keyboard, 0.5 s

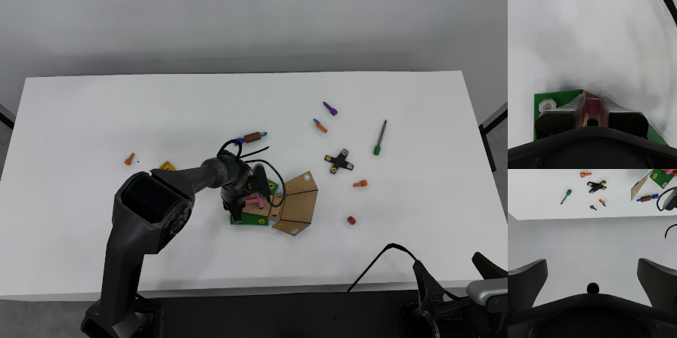R 314 627 81, -16 47 87, -99 -9 -13, 99. L -71 928 282, -5 100 -2, -17 1 99, 17. Camera 954, -2 93 38, 100 2 0

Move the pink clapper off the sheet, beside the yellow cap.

L> a5 r30 w33 i5 e16 l2 x17
